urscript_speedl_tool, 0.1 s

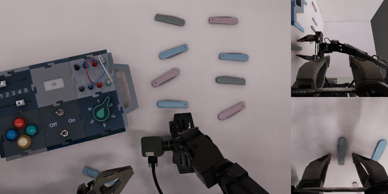R 182 829 -50, -1 100 1, -8 -1 100, 61. L 32 643 -106, 84 0 54, 0 -100 0, 45. Camera 844, 11 99 9, 99 -11 0

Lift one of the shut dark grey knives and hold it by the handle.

speedl(in_tool([0.002, 0.000, 0.014, 0.00, 0.00, 0.00]), a=5) # right
rq_move(33) # right
speedl(in_tool([0.000, 0.000, 0.000, 0.00, 0.00, 0.00]), a=5) # left
rq_move(92) # left
